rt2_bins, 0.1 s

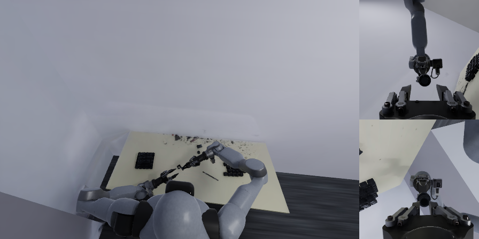R 382 -29 194, -49 83 -26, -81 -33 48, 18. L 347 33 175, 49 -83 25, -32 -44 -84, 50. Camera -71 4 1266, 65 4 -76, 9 -99 3

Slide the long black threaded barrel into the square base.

0 128 128 128 128 128 128 224 131 122 129 128 128 128 112
